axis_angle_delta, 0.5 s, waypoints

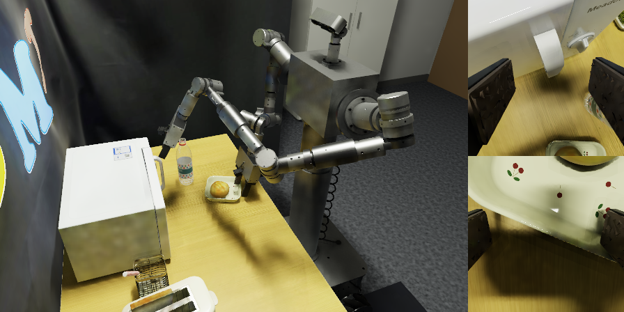R 283 -30 31, 26 0 -97, 0 -100 0, 78. L 571 -85 248, 44 -18 -88, -37 -93 0, 53. Camera 693 1007 954, -28 -78 -56, -94 34 0

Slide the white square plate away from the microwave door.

right position: 0.3 1.8 -0.1; rotation: -0.02 -0.01 -1.00 16.0
left gripper: 5.2
